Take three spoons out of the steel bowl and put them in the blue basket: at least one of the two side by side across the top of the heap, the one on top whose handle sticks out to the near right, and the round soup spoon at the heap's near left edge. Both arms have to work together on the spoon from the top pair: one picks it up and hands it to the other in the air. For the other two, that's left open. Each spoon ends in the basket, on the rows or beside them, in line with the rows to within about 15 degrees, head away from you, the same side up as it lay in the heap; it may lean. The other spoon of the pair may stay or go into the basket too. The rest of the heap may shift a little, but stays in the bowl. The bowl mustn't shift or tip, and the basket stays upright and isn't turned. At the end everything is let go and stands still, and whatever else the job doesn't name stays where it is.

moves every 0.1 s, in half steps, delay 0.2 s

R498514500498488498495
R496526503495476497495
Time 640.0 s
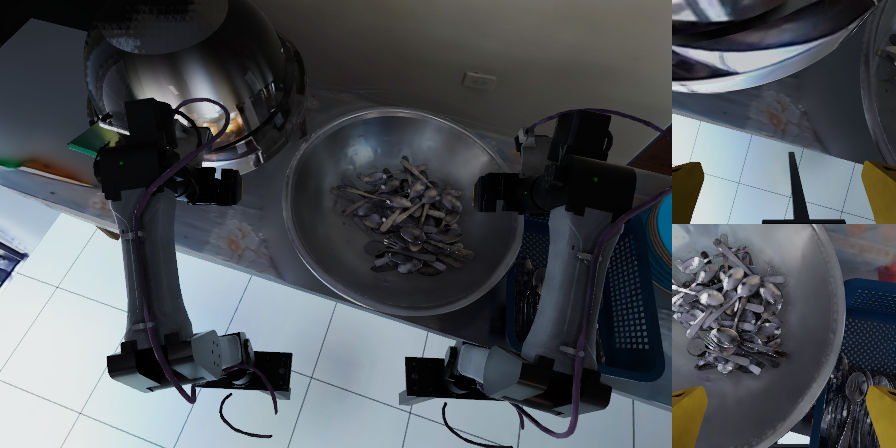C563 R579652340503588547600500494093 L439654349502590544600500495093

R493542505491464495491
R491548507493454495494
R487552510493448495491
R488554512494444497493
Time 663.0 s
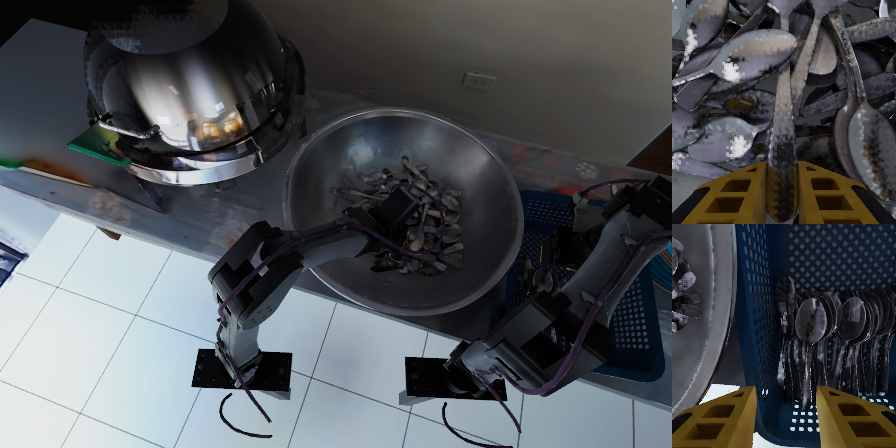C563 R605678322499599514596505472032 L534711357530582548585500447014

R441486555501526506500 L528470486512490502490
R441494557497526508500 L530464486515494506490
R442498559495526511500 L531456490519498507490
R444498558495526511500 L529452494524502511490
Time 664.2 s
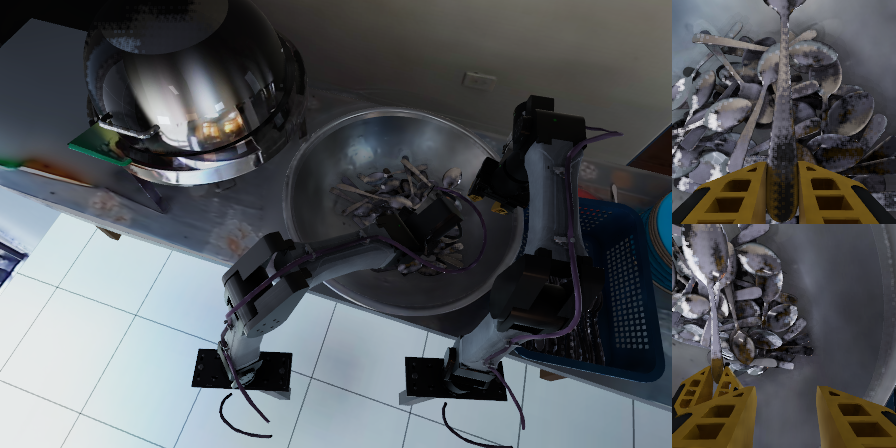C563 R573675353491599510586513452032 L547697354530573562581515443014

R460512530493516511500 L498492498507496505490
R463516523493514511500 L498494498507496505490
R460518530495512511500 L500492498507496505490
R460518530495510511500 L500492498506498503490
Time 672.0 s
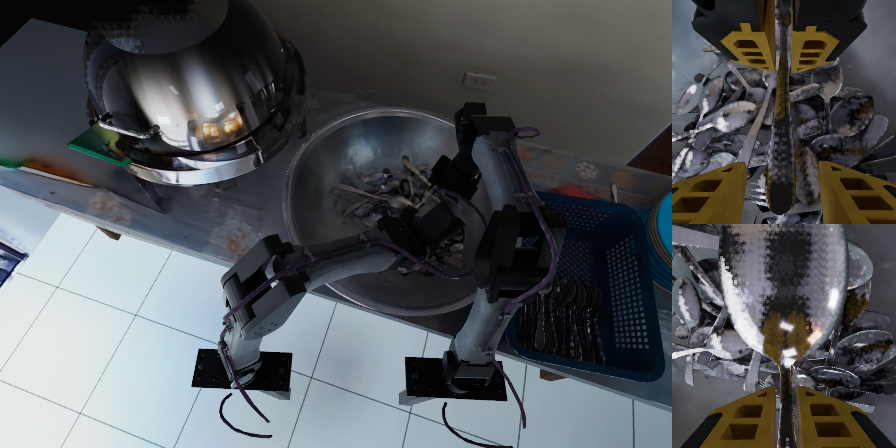C563 R558696366483598506579518442008 L548692351530570565581518444039

R556448456509492493492 L459476451493494509500
R576426439513488490492 L450480446492494513500
R587420427512486488492 L442474446491494511505
R584422424510486486492 L436468450491496509505
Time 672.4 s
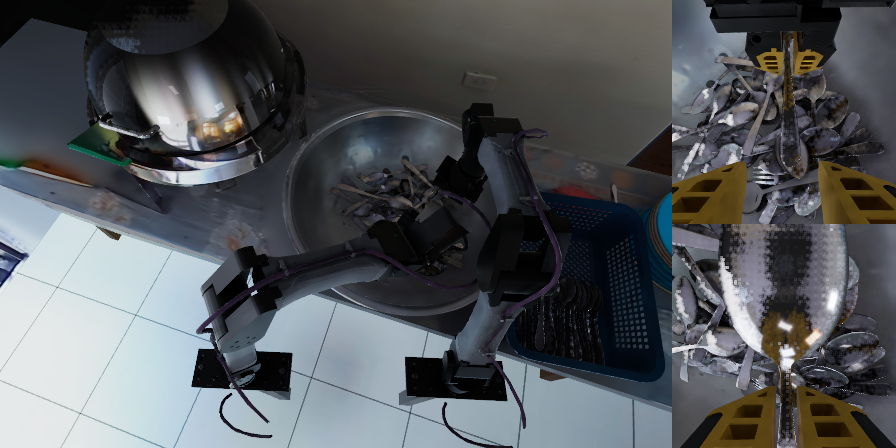C563 R564692364483598509582519445008 L545683344531569566581517444039

R574438425506484487492 L432474461491494507500
R570454424500482488492 L425492472489494510507
R572462421498484486492 L422508475488496512507
R574462421498484486492 L420514477488496512500
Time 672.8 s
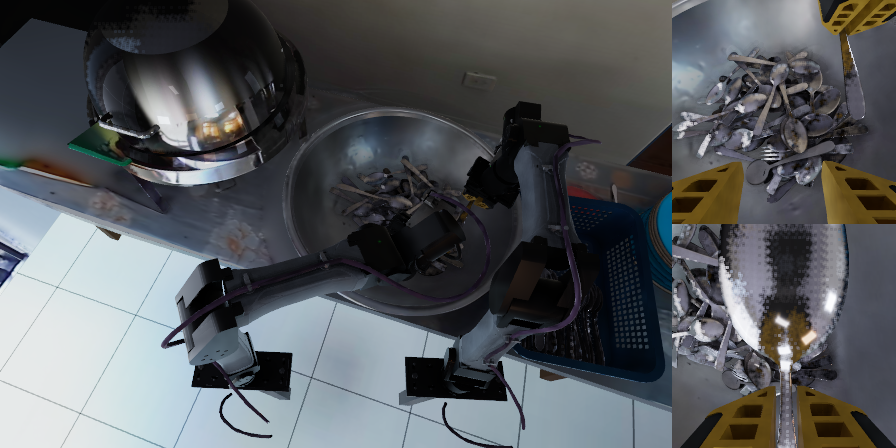C563 R576682356487598516585519450008 L538672338534567566582514444047

R573466419498484486492 L419516485485496510508
R573470419496484486492 L420518491485498508508
R573476419494484485492 L419522499483498508505
R571482419494484485492 L419524499483500508509
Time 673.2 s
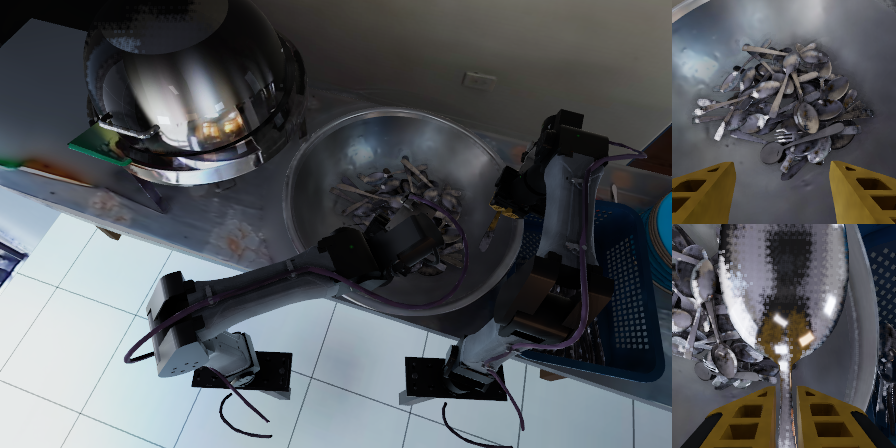C563 R589678347492598517587515454008 L528669335533568566582513445057

R570486420492484485492 L423524497483502508509
R569488418492484485492 L426526494483504508505
R570490420492484485492 L426526494483506508508
R570494420490484487492 L428528494483506508508
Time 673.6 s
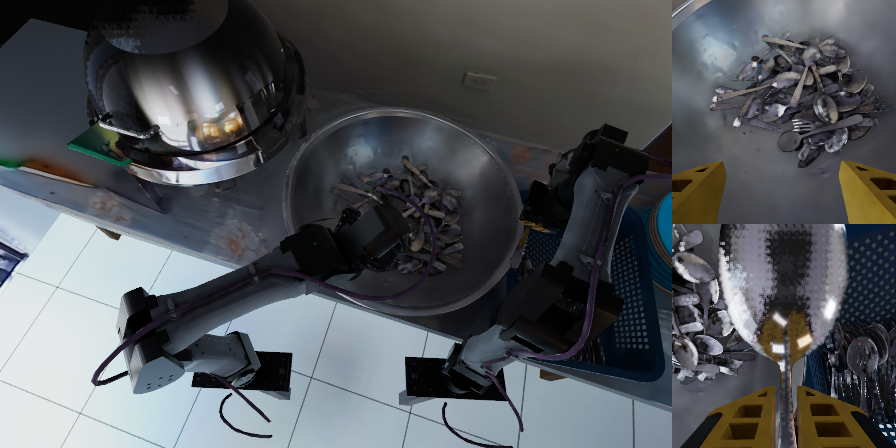C563 R601677338497599514590509457008 L516667337533569565584510447066

R568498420490484487492 L430528492481506507505
R564508422488482490492 L432526489481508507509
R560518425487482492492 L434526489481508507508
R563524431487482492492 L434526489481510507505
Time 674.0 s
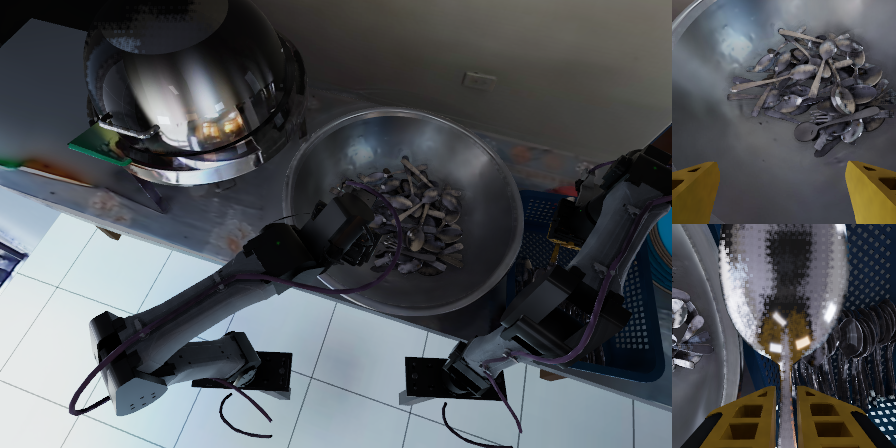C563 R613678328501599511592503460008 L505666338533569564585507449077

R562536439487482496492 L438528487481510507508
R563548445486482498492 L440530486480510505508
R564560451484482500492 L445530485478512505500
R560570453484484502492 L453530484478512505505
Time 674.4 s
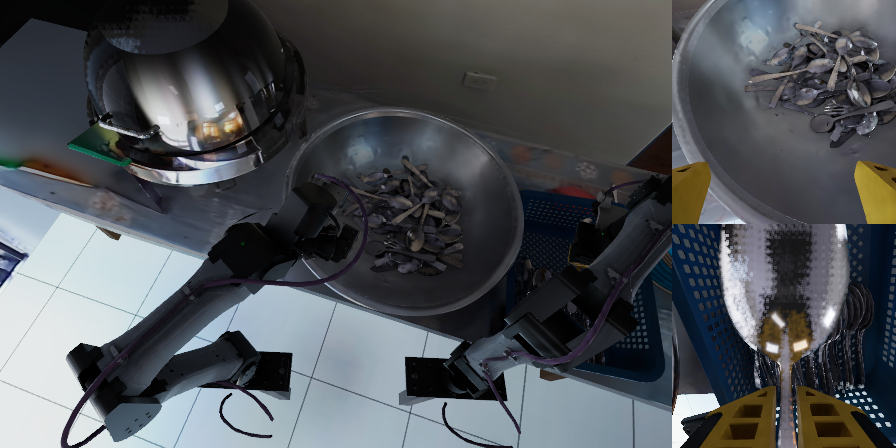C563 R621682318502600505594500465008 L493664339533570563586504450088

R558572453484484504492 L465528483480512505505
R558572453484486504492 L471526482480514503500
R555576458484486504492 L483526482482512502500
R547574461486486504492 L494526483484512502500
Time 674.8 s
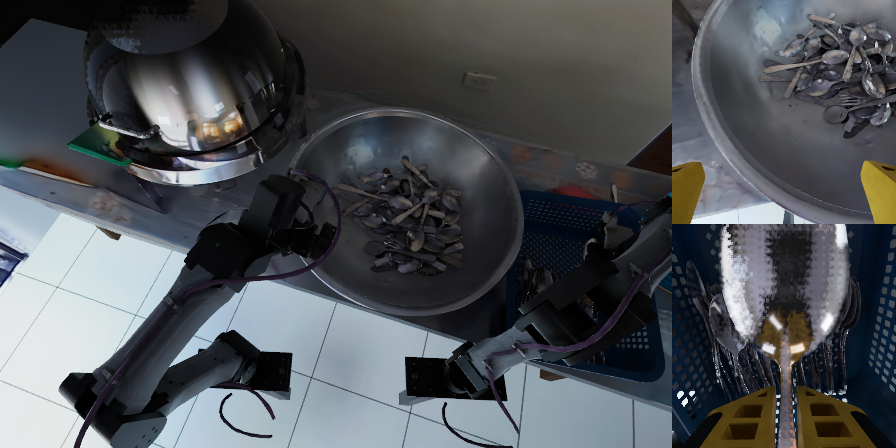C563 R630693312498600498595501470008 L485664339533572561586503450092

R538566466488488504492 L505526481486512502500
R526558472492492501492 L506524485486510502500
R519550479494494499492 L504524485486506502500
R512544482494496501492 L502526488486506502500
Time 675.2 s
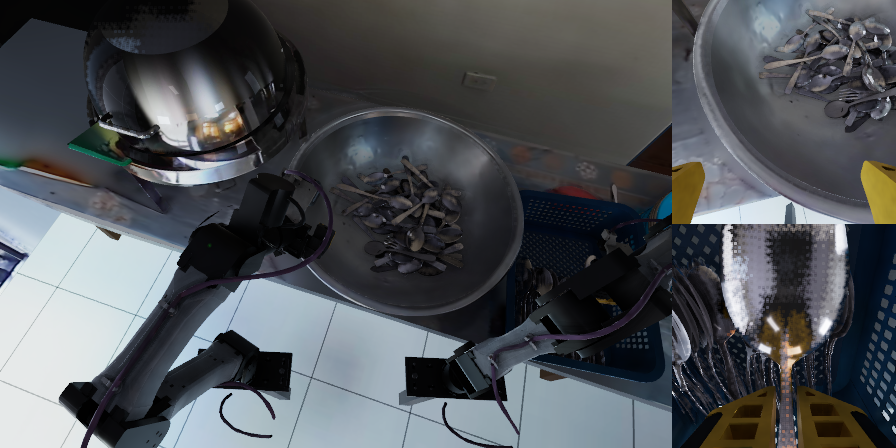C563 R636704308496600493597502475008 L484664339534572560585503448092

R512538484494496501492 L502526488486506502500
R510526484 L502526488486506502500
R506524483 L502526488486506502500
R504522483 L502526488486506502500
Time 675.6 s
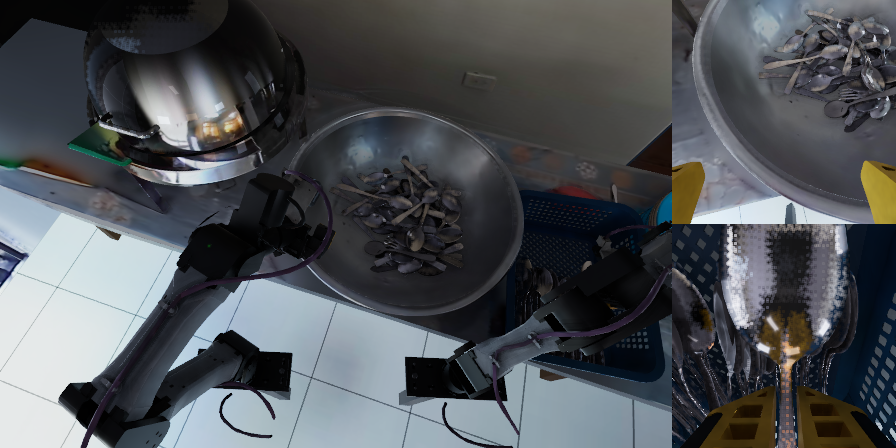C563 R637709308497600492597501477008 L484664339534572560585503448092

R502526484 L503524490486504502500
R502528484 L501520492490502501500
R502530484 L502514498492502501500
R500524484 L502512500
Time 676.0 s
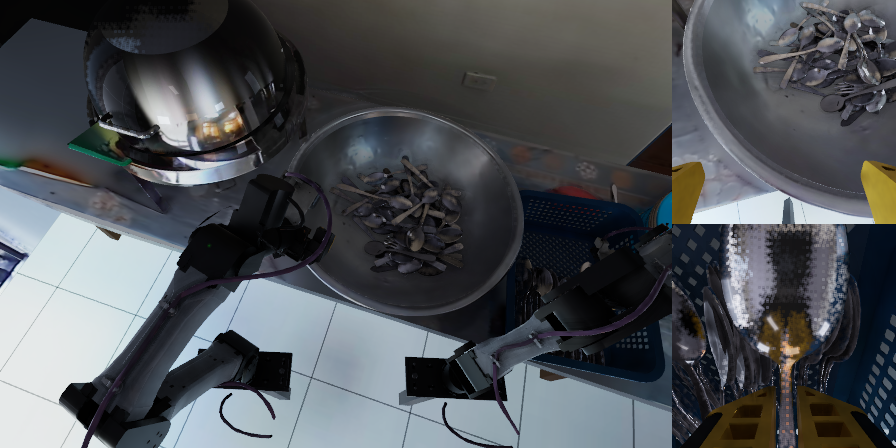C563 R637711308497600492597501477008 L484666337535574557584501446092

R500518484 L500508502
R500512484 L502508502
R500510484 L500508502
R499510482 L500508502
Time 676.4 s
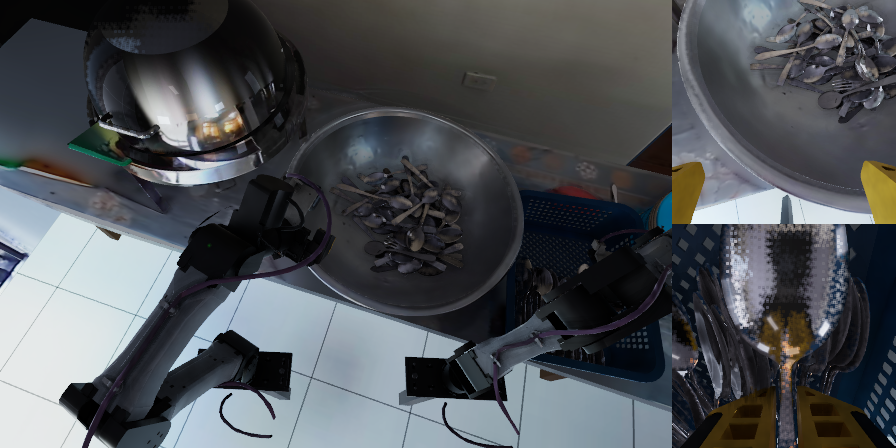C563 R637713308498600493597501477008 L484666337536575556584500446092

R500510484 L500508502
R498506488 L501508504
R497504492 L501508504
R497502494 L500506502
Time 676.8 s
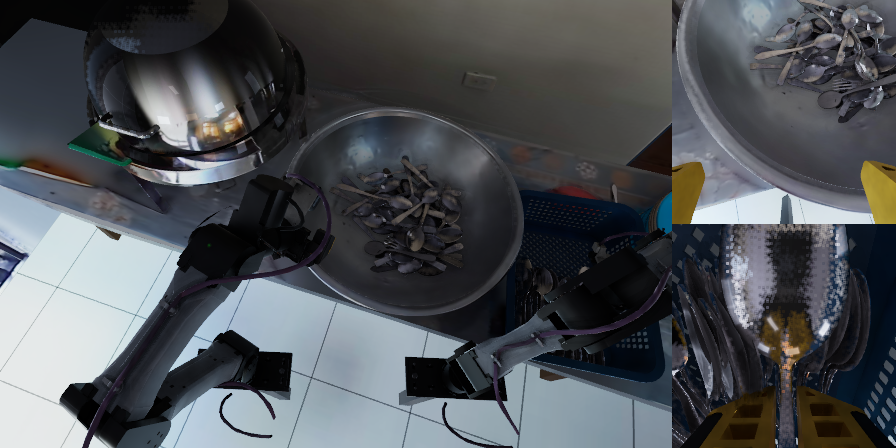C563 R637714306497600491597501477008 L484666337536575555584500445092

R497502494 L502506502
R499502494 L502506502
R499502494 L502504502
R499502494 L502504502
R499502494 L502506502
R499502494 L502504502
R497502496 L502504502
R497502496 L502504502
L502504502
L503504504
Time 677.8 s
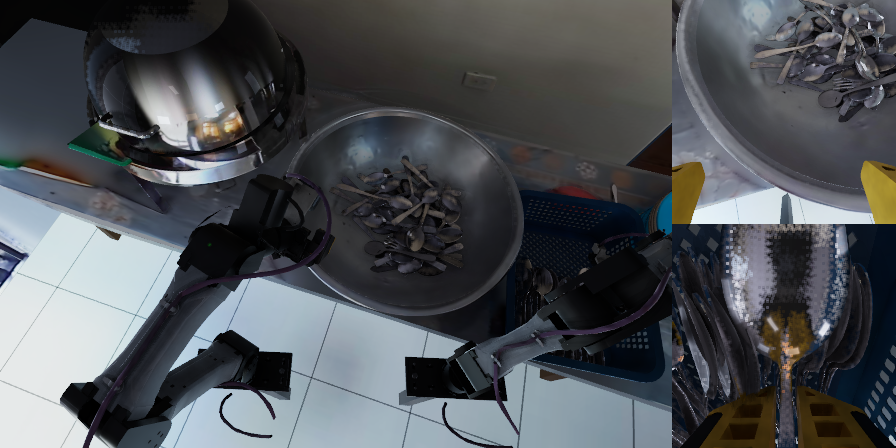C563 R637714306497600491597501477008 L484667337536576555584500445092

L502504502
hold
hold
hold
R498500498500500500516
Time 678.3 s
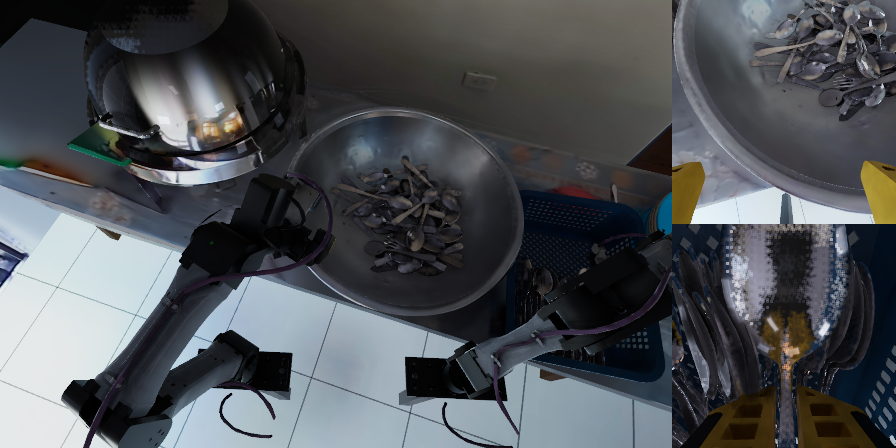C563 R637714306496599491597501477008 L484667337535576554584500445092

R498500500500500500516
R500500500500500500514
hold
hold
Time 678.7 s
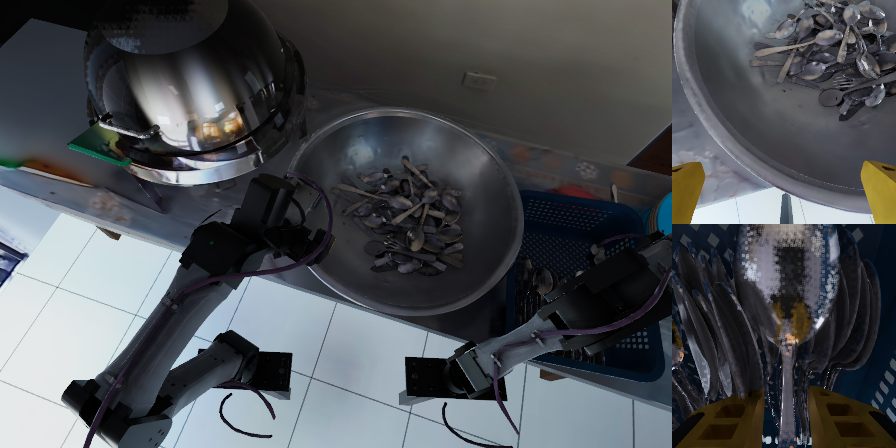C563 R637714306496599490597502477023 L484667337535576554584500445093

hold
hold
R500474500
R500450500
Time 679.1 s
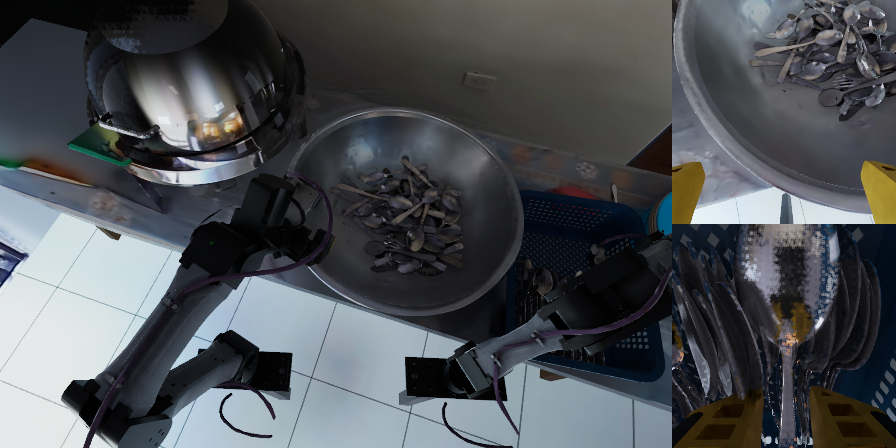C563 R637714306496599490597502477024 L484667337535576554584500445093

R489412506502494498500
R482378513505486493500
R456366520508472487505
R433362524510460484505
R414370532510452482506
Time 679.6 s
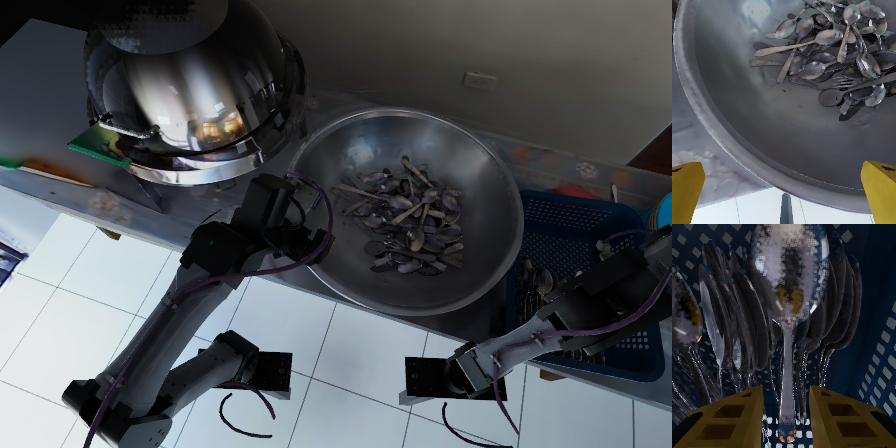C563 R636705306497600491598501480026 L484667337535576554584500445093

R410384533510448484500
R405402529508448487500
R401412528507448489500
R399428526507452491500
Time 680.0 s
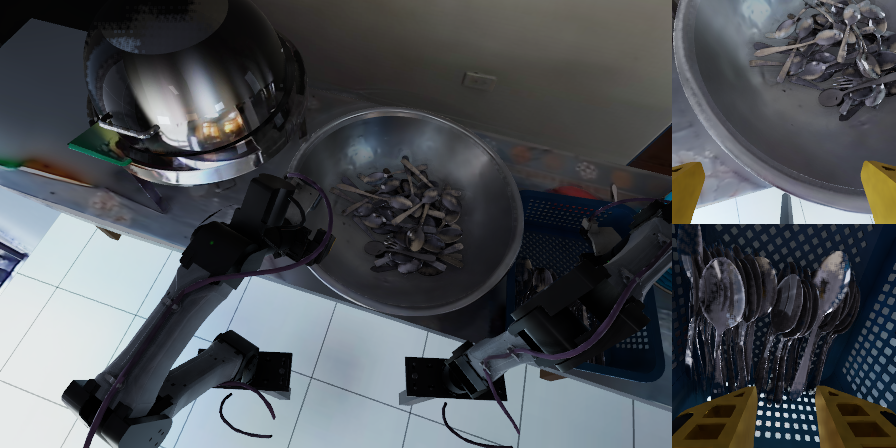C563 R625688312508600497600492505031 L484667337535576554584500445093

R401442526505456493500
R416456518505464495500
R416468518504466497500
R411476516504468499500
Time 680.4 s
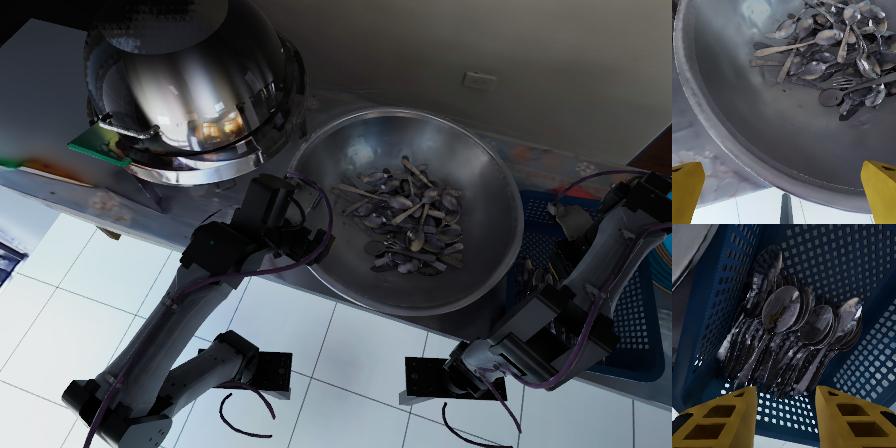C563 R611679318512599502595488529031 L484667337535576554584500445093

R408480519504468499500
R406482519504468501500
R406484519504470501500
R408488519504472501500
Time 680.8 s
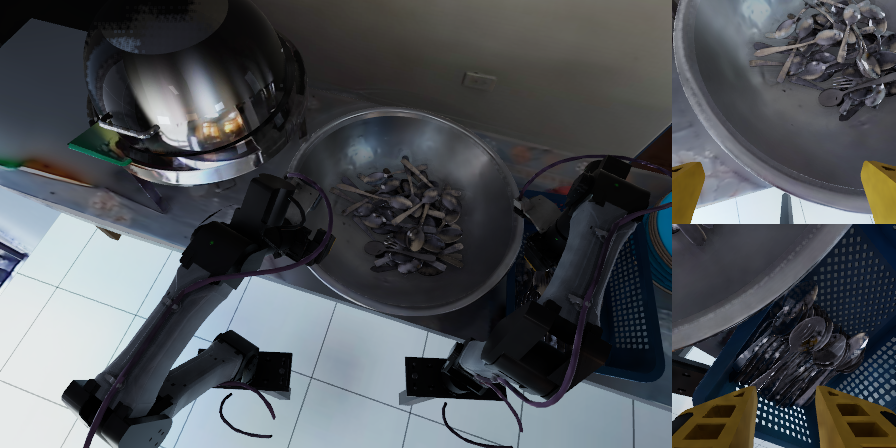C563 R599678323511599505587488548031 L484667337535576554584500445093

R405492517504472501500
R407494517505472503500
R415494514505476503500
R419502515502474502500
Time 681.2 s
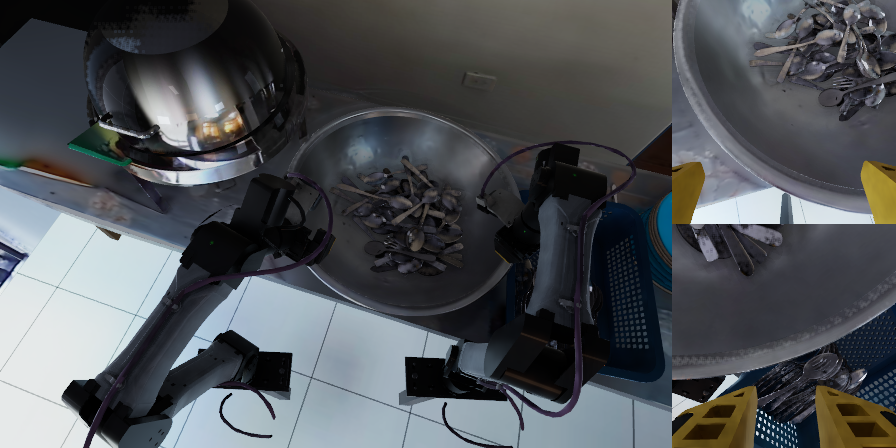C563 R585679329509599506576489564031 L484667337535576554584500445093

R418510518500472502500
R430514516500476502500
R432524522498474502500
R431534528496472503500
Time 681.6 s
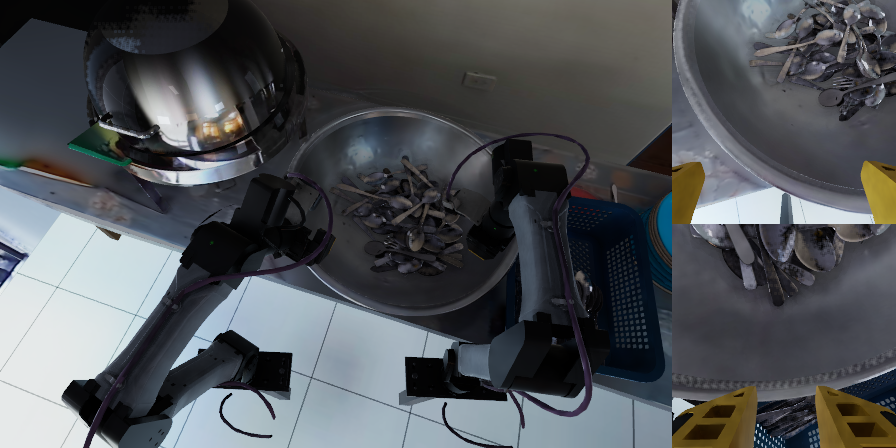C563 R573680331508600505563491577031 L484667337535576554584500445093

R441530526496476503500
R439536529496472503500
R437540529496468503500
R445534524498472502500
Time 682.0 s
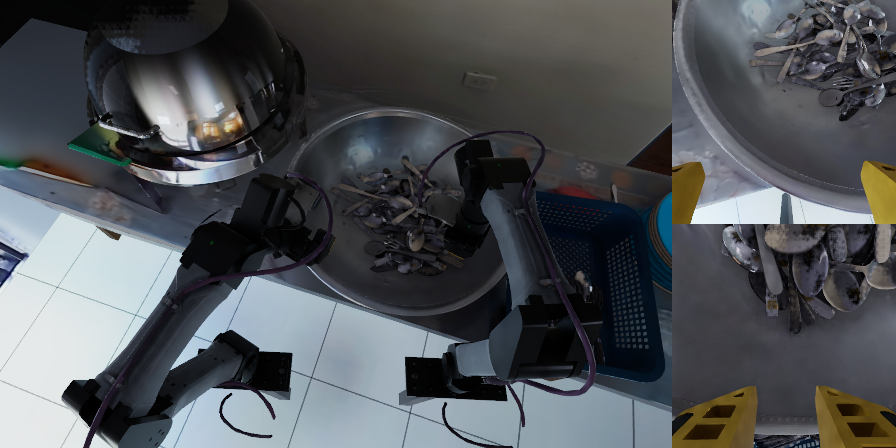C563 R565686335507600501552496585031 L484667337535576554584500445093

R451538523498474502500
R458536520500478502500
R460538518498478502500
R462536515498478502500
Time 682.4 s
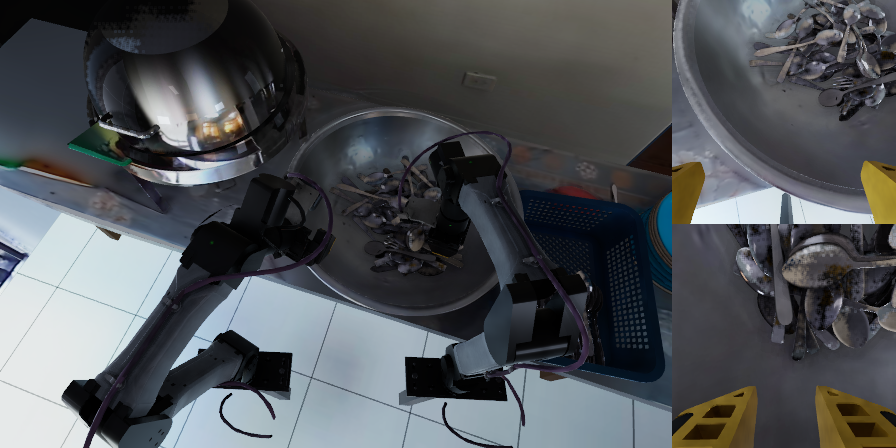C563 R558692338508600497540499592031 L484667337535576554584500445093

R470526514501482504500
R475520512503488504500
R481518507505492503500
R482518504503494504500
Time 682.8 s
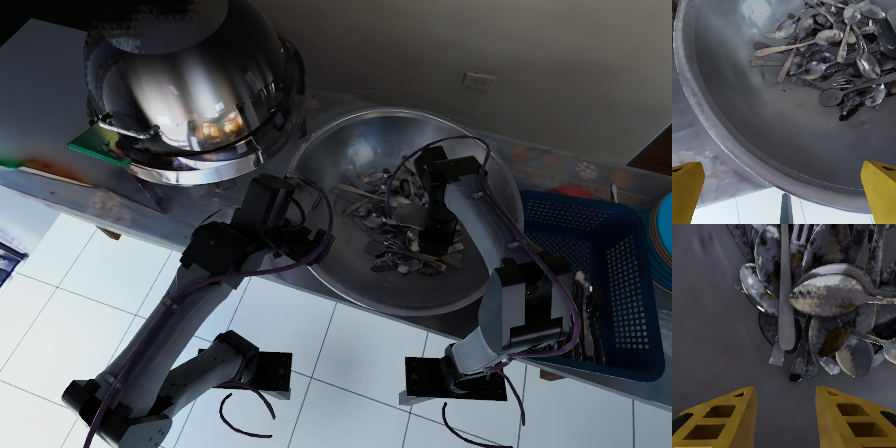C563 R555698340509600495532502595031 L484667337535576554584500445093

R484520504503494504500
R485518506503494504500
R484518504503494504500
R484514504503496504500
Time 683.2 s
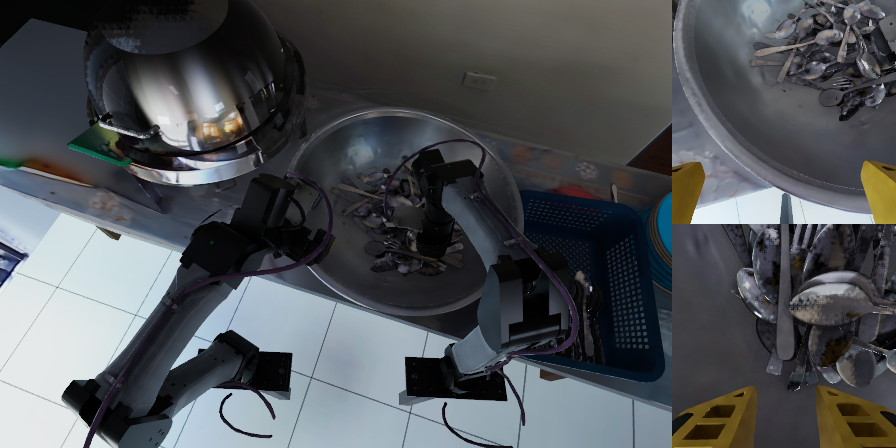C563 R554701340509600495531502595031 L484667337535576554584500445093

R484506504505496503500
R486502502505496503500
R486500502503496504500
R486498500
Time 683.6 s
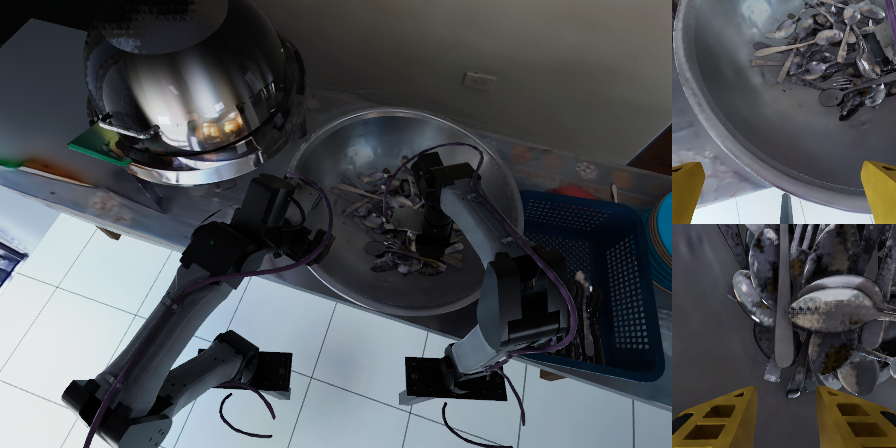C563 R554703340509600495531502595031 L484667337535576554584500445093

R486498502503496504500
R486498502
R486498502
R486498502
R486498502
R486498500
R490498499
R494498499
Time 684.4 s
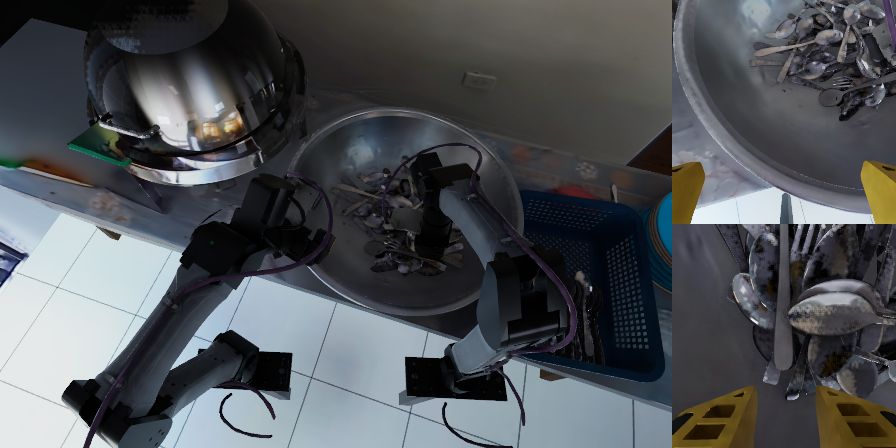C563 R553703340509600496529501596031 L484667337535576554584500445093

R496498499
R496498499
R496498499
R496498499
R496498499
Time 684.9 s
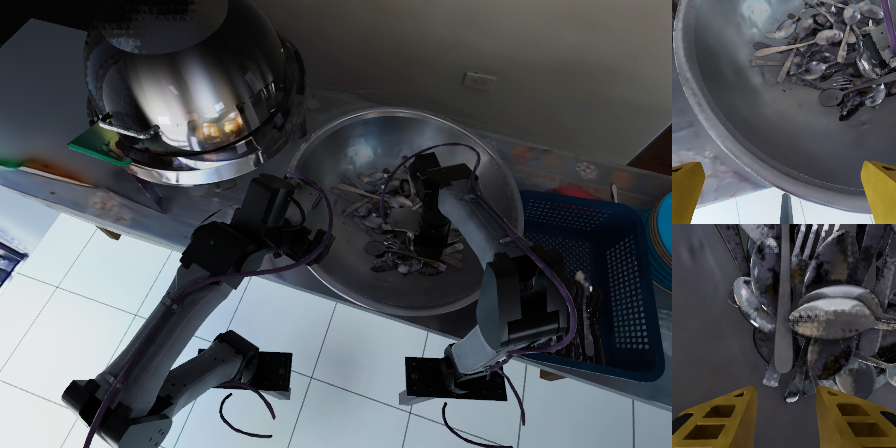C563 R553703340508600496529501596031 L484667337535576554584500445093

hold
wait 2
R500516500
R502534498
R504546499
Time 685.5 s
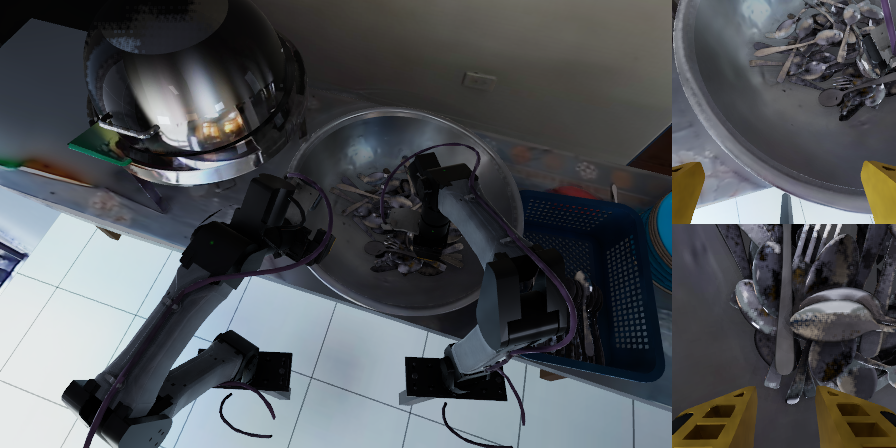C563 R553703340507600496529502596031 L484667337535576554584500445093

R503544504
R502536512
R502530512
R502526512
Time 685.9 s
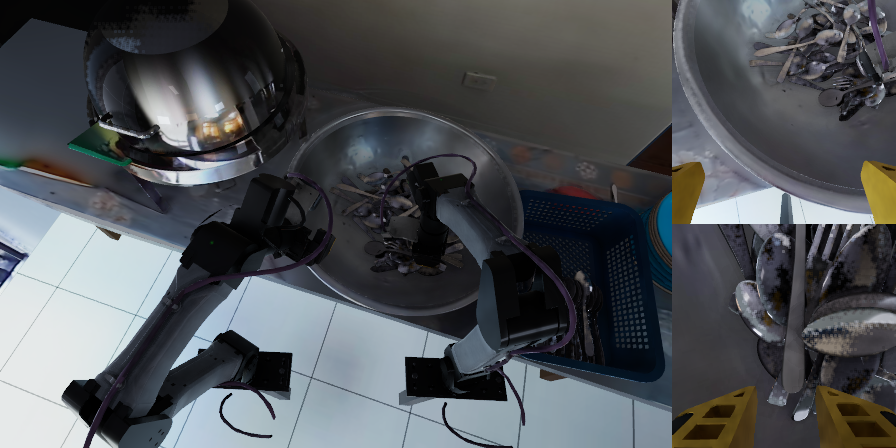C563 R553710339507600496529502596031 L484667337535576554584500445093

R503526508
R505526505
R505526503
R505524503
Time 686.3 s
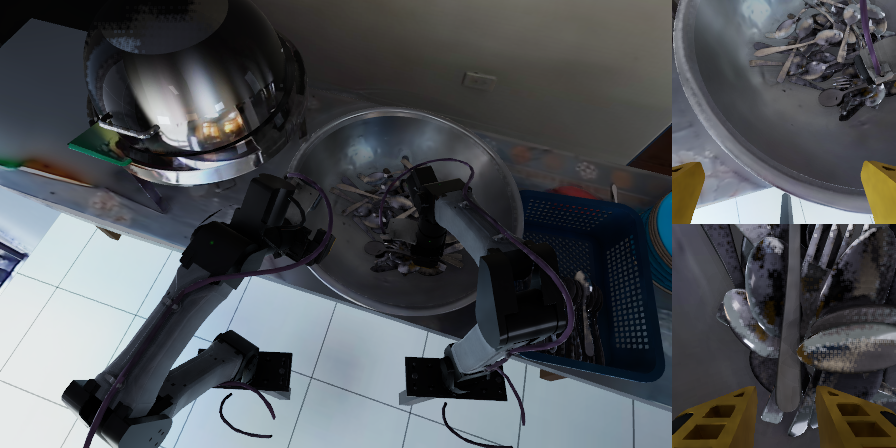C563 R553713339507600497528501596031 L484667337535576554584500445093

R505522505
R505516505
R505512503
R505508503
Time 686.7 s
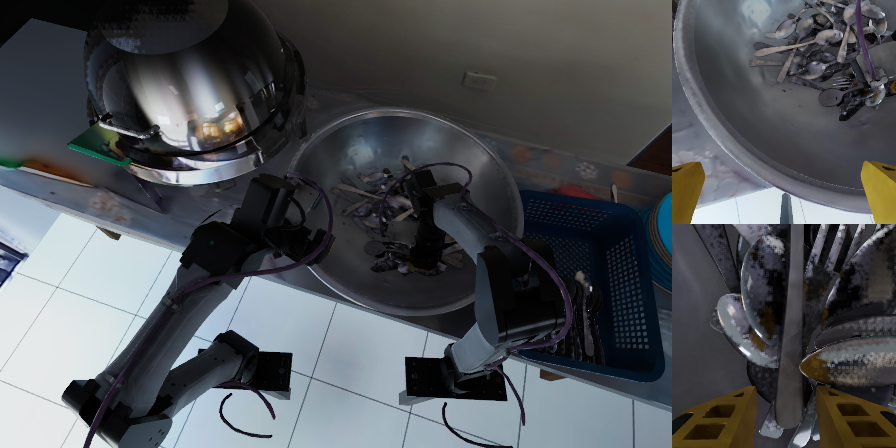C563 R553715339507600497528501596031 L484667337535576554584500445093

R505508503
R505508503
R505508503
R505508503
R503506504
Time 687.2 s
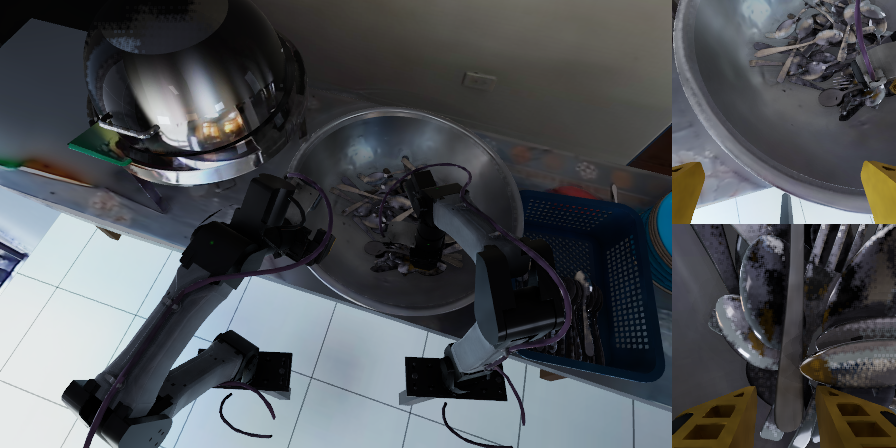C563 R553716339507600497528501596031 L484667337535576554584500445093

R502504502
hold
hold
hold
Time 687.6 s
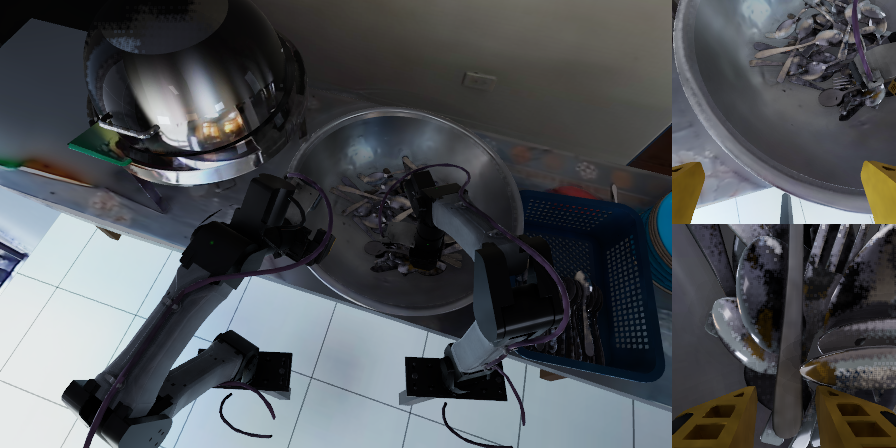C563 R553717340507600497528501596031 L484667337535576554584500445093

R502500502500500500468
R502500502500500500468
R502500500500500500487
R504500497500502500487
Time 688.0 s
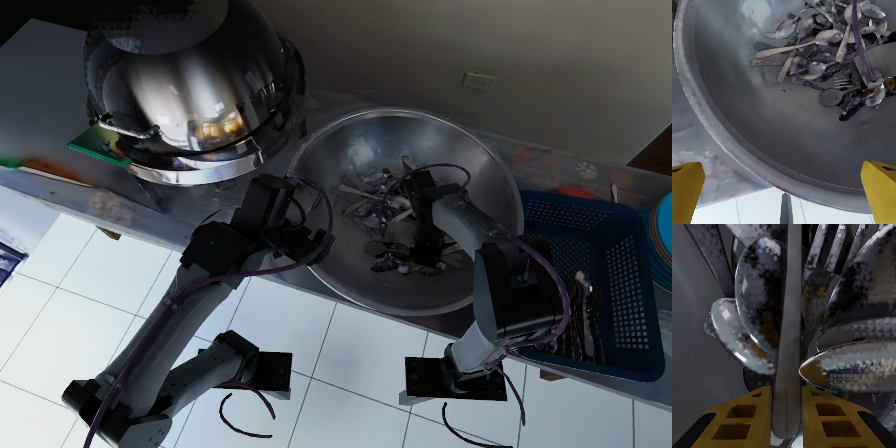C563 R553717340507600497528501596013 L484667337535576554584500445093

R504500497500502500487
R501490492
R500478484
R497458476
R496440468
R500408470
R501382476502508500490
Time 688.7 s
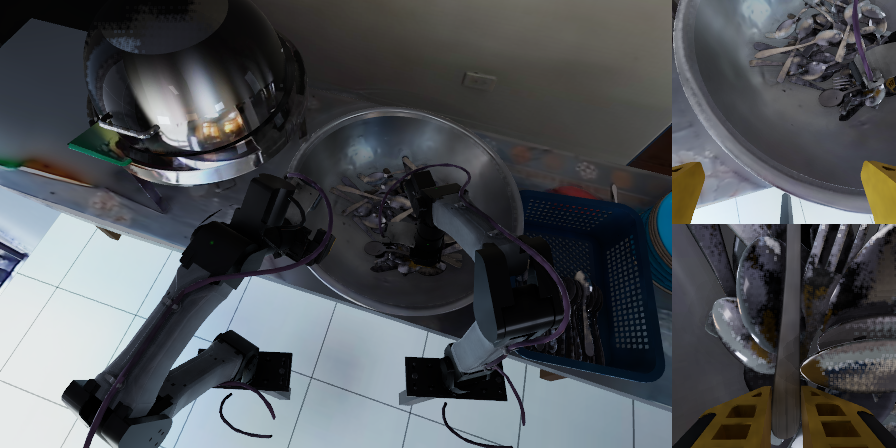C563 R553715339507600497528501596013 L484667337535576554584500445093

R512368482504520501490
R524366483506532501490
R536380471504542501490
R546390467505550503490
